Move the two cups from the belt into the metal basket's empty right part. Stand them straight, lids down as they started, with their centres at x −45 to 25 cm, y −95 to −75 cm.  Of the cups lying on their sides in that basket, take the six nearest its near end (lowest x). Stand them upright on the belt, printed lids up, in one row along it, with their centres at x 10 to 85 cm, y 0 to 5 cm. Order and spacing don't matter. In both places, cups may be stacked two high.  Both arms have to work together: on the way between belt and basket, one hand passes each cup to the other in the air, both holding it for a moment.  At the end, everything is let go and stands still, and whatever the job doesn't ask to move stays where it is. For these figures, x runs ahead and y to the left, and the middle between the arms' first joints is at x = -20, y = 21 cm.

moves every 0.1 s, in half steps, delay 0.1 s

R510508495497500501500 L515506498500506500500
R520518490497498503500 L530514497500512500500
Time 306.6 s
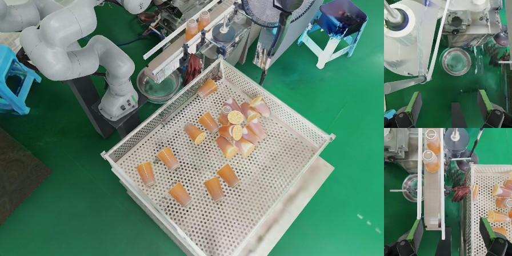C564 R469758525531589534575500434088e359711426 L364756618532587537575500434088e279712495

R538532480492498506500 L558526497499524502500
R555544473489496507500 L581534496499534502500
R556542474490496505500 L583534497500534500500
R563544474488496505500 L589536496498536499500
R567542473486496506500 L593536498498538499500
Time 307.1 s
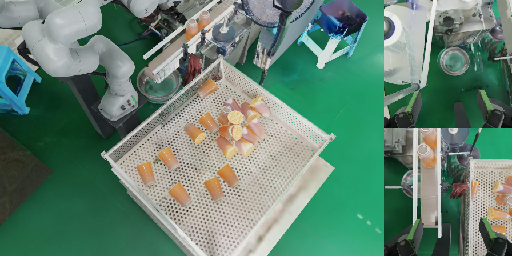C564 R475765521526591532576502435088e363706429 L375762617535588532565502424088e278707502

R570540472486496506500 L591534497496538499500
R574540471486496506500 L595536498496538499500
R577542470486494506500 L599534499496540499500
R576542471486494506500 L598530501498538499500
R577542470484494505500 L600530502498540499500
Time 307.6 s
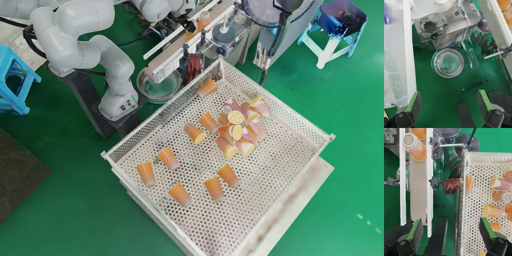C564 R484775516520594526577502436088e371698435 L390770615540589523546502411088e281698516

R577544470483494507500 L602532503498540499500
R574542471484494505500 L599530504496538499500
R577542470484494505500 L599532504497538501500
R579544470484494505500 L601534504497540501500
R575542473486494506500 L599532504497538501500
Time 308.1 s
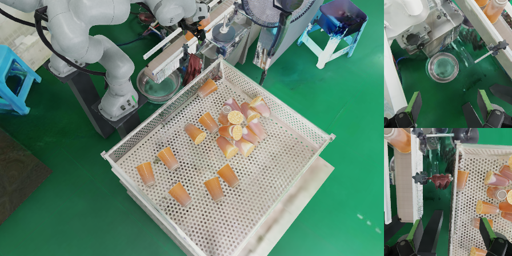C564 R495784510514597519578501437088e383691444 L406777614543589512524502403088e290691532

R575544473485494508500 L601534504498538499500
R575546475485494508500 L603534505500538500500
R574544479485494508500 L601534506500538500500
R571542482487490507500 L601534506500538500500
R568538484490488505500 L603534507500538500500
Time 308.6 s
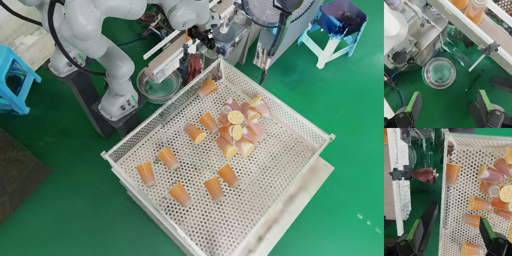C564 R506793503508599511579500439088e396687453 L421784612543590500500500400088e304686545

R563534486492486506500 L600534508500536500500
R554528488494482505500 L601536506500538500500
R549524490497478503500 L602538503499538502500
R542518492497478503500 L597536503499538502500
R538516493499474502500 L595540498497534495500
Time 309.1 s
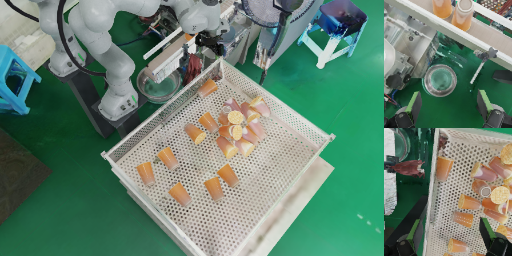C564 R514799498505600506585499448088e406686461 L437791611542590490478500403088e323686552

R536514492500472500500 L594546494495532490500
R533512494502472501500 L584546493493528487500
R532512493502472501500 L579552487491524482500
R532512491502470501500 L579554481489522476500
R533512494502472501500 L574552477489520474500
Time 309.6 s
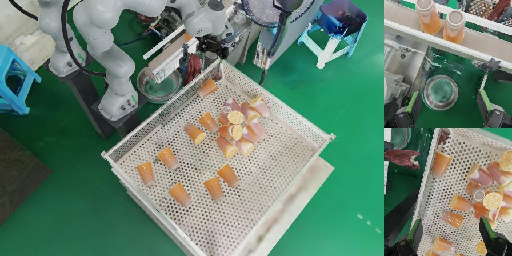C564 R518803494503600505593499463088e411686465 L452801609547586479462498407088e341690555

R534514492500470500500 L571556474487518473500
R537516490500470500500 L571558474486516471500
R534514492500472500500 L568554477486516471500
R535516490500472500500 L569556480485516468500
R537514490500470500500 L572558478485516468500
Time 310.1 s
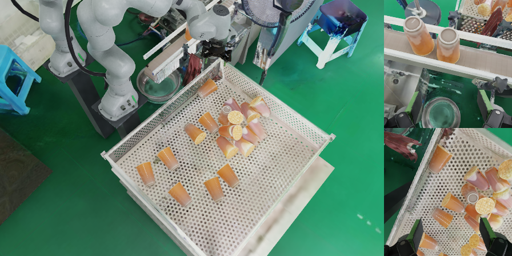C564 R522806490501600504598500480088e416687469 L462813602558574466453497412088e354697558

R535514490500472500500 L569554480485514468500
R534512492500474500500 L567550481486512471500
R532510493500478500500 L559542485489510474500
R529508494501480498500 L554532490491508476500
R525506495501484498500 L547524492492508479500
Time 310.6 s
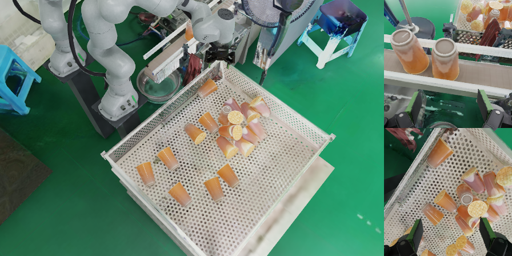C564 R525809487500600503600501496088e420688473 L471824597565561456446497416088e364705564

R522504496503486499500 L540516494493506481500
R519502500503490499500 L530508497497504484500
R519500500503492499500 L526504498496502486500
R517500499503494499500 L524502497498502487500
R517500499503494499500 L524502497496502486500
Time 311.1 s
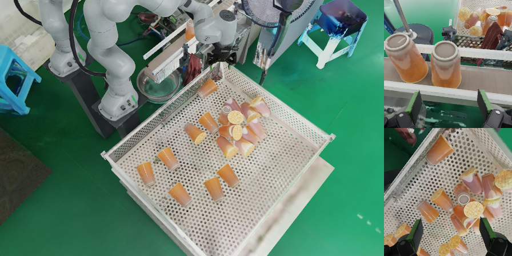C564 R526810486499600502600500503088e421689474 L475827596568556452443498418088e369710567

R518502497503494499500 L524504497496504486500
R518502497503494499500 L524506497496504486500
R517500499503494499500 L521504500497502489500
R516500501 L518500502499500491500
R516498503 L516496503499500491500
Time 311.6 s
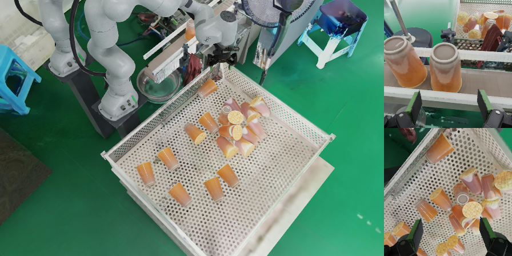C564 R527810485499600502600501506088e422689475 L477829595568553449442498419088e370712568

R514498502 L514492502498500493500
R514498502 L512492502500500494500
R514498502 L511492504500500494500
R514498502 L510492503500500494500
R513498504 L510492503500500494500
R513498504 L510494503500500494500
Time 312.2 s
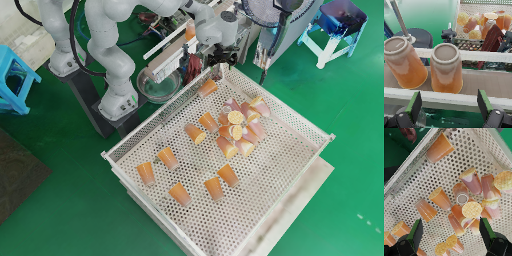C564 R527810485499600502600501506088e423689475 L478829595569552449441498419088e371712569

R512498502 L510494503500500494500
R510498501 L510494501500500494500
R508498500 L510494501500500494500
R506498500 L510494501500500494500
R504500501 L510494503500500494500
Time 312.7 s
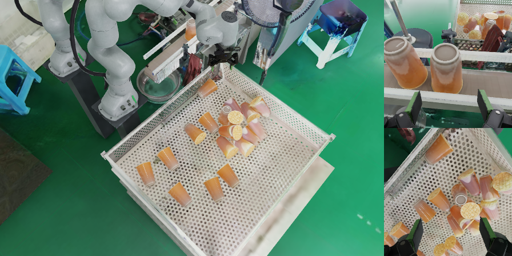C564 R529810485500600503600500506088e423689476 L478829595569552449441498419088e371712569

L510494503500500494500
L508494502
L508494502
L506496502
L506496502
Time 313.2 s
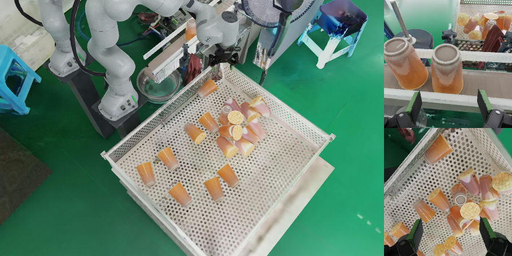C564 R529810485500600503600500506088e423689476 L478829595569552449441499419088e371712569

L506496500
L506494500
L506494500
L506494502
L506494502
L506494502
L506496502
L504498501
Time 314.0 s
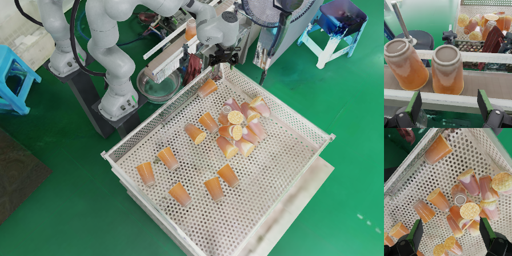C564 R529810485500600503600500506088e423689476 L479829595570551449441500419088e371712569

hold
hold
hold
R499498502502498501493 L511506493
R498498506504498501493 L520512490500504500500
R497496510506494502494 L536526478500508500500
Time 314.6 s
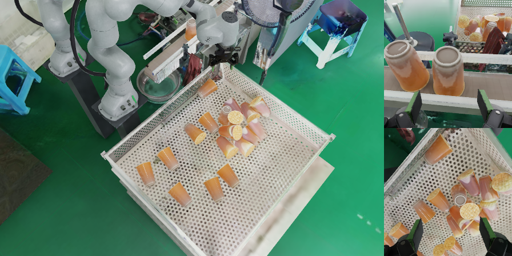C564 R529810486500600504600500507081e423689476 L480829594570550449441500419088e372714570

R496494513507492504500 L551536470500512500500
R493492517509490505500 L560546462499512502500
R490490520510488507500 L561550460501510503500
R487490521512488508500 L553548464501506503500
R487490521512488508500 L546542468503504505500
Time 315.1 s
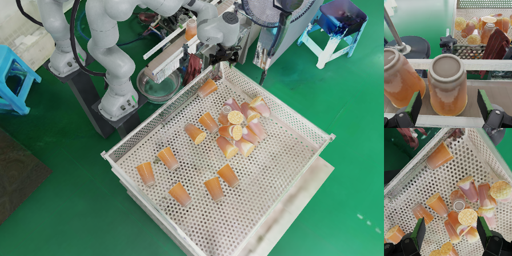C564 R529809489498599510599500513081e423689476 L489835588568548444436500423088e377720570

R488490519512488508500 L536530480
R488490519512488510500 L528520486
R488490519512488510500 L519512493503498505500
R490490520512488510500 L511506497503496505500
R490492520510488507500 L506504500503496505500
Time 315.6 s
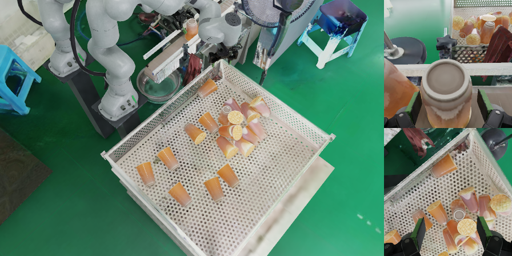C564 R527807493494598518598502521081e424689476 L493838584567548443435501424088e380725570

R488492519510488507500 L504504501503496505500
R488492519512488508500 L502504501503496505460
R486490519512486508500 L502504501503496505460
R488490517512486510500 L500498500503496505460
R488490517512488510500 L497494501503498505460
